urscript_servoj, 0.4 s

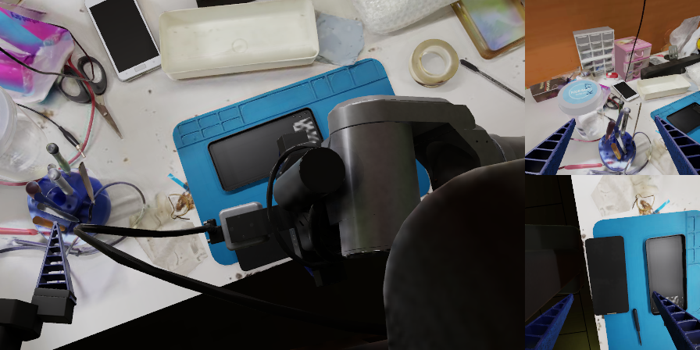R joints -41 -19 57 -120 -38 102 -100, 212 29 81, 2 25 -97, 100 5 3, 103. L joints 65 47 12 -136 10 -16 61, 246 322 221, 93 -26 -28, -27 -96 -1, 103. Camera 128 84 863, 18 -4 -98, -21 -98 0
servoj([-0.7130, -0.3378, 1.0010, -2.0947, -0.6636, 1.7774, -1.7409]) # right
rq_move(0) # right
servoj([1.1316, 0.8272, 0.2034, -2.3662, 0.1695, -0.2767, 1.0589]) # left
rq_move(0) # left

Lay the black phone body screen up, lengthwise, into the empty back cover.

servoj([-0.8185, -0.3368, 1.0846, -2.0292, -0.7404, 1.7311, -1.6877]) # right
